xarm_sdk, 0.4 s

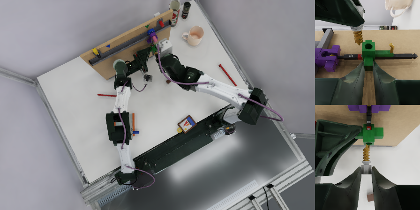R 441 -119 189, 87 1 -49, 1 -100 0, 17. L 517 -96 166, 0 -100 0, 0 0 -100, 14. Camera 166 55 958, 10 -6 -99, -49 -87 1
right.set_servo_cartesian([441.0, -119.0, 188.8, 179.5, -60.9, 1.3])
right.set_gripper_position(170)
left.set_servo_cartesian([516.7, -96.4, 165.8, -90.3, -0.1, -179.8])
left.set_gripper_position(137)

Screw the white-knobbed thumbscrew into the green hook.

right.set_servo_cartesian([441.5, -119.8, 188.1, 179.2, -60.6, 1.5])
right.set_gripper_position(0)
left.set_servo_cartesian([517.5, -95.7, 177.9, -90.2, 0.3, -180.3])
left.set_gripper_position(0)
